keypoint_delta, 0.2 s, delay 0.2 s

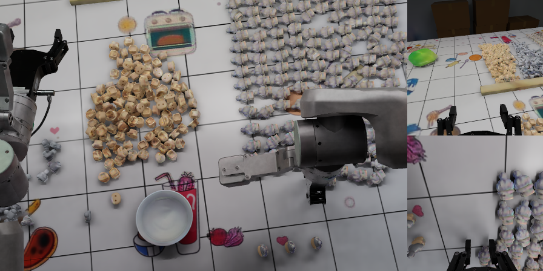R 183 848 194, 10 99 2, -5 -1 100, 29. L -274 725 405, -2 29 96, 100 4 1, 70. Camera 874, 0 95 31, 100 0 0

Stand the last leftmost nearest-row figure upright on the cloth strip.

R503510504501500504502501495
